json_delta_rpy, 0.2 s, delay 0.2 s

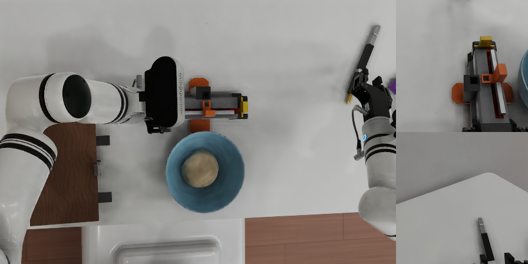R 408 -327 67, 71 -30 -63, -42 -91 -4, 28. L 342 80 45, 2 -54 -84, -100 -3 0, 44. Camera 303 205 854, 0 -22 -98, 1 -98 22

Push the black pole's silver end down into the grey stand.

{"right": {"position": {"x": 0.7, "y": -3.4, "z": -5.9}, "rotation": {"roll": -0.2, "pitch": -0.1, "yaw": 0.0}, "grip": 0.46}, "left": {"grip": 0.00}}
